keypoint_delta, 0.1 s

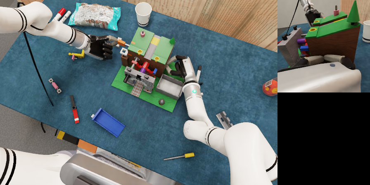R 112 676 330, -91 24 35, 39 13 91, 0, tips -4 84 121, -1 110 126, -9 86 77, -27 86 72, -46 90 69. L -83 657 430, 96 -8 25, 6 99 11, 0, tips -2 84 129, 0 110 136, 10 86 85, 28 87 81, 46 93 78. Camera 767, 0 95 30, 100 0 0

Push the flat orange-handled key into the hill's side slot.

R500500500i500500500m500500500 L511500493501498496500498497t500500500i500500500
